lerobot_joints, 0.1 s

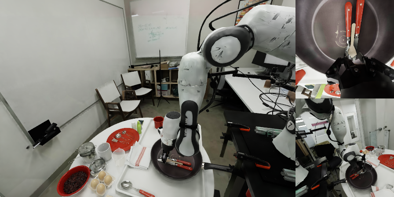R joints 0 66 -1 -115 1 189 3, 523 -16 34, 12 -2 -99, 7 100 -1, 46. Camera 400 492 712, 33 -83 -44, -94 -33 -8
{"j1.pos": -0.4, "j2.pos": 66.0, "j3.pos": -1.0, "j4.pos": -114.8, "j5.pos": 0.5, "j6.pos": 188.9, "j7.pos": 2.6, "grip.pos": 53}

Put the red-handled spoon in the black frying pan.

{"j1.pos": 2.1, "j2.pos": 56.6, "j3.pos": -1.3, "j4.pos": -122.1, "j5.pos": 1.6, "j6.pos": 186.6, "j7.pos": 3.7, "grip.pos": 52}
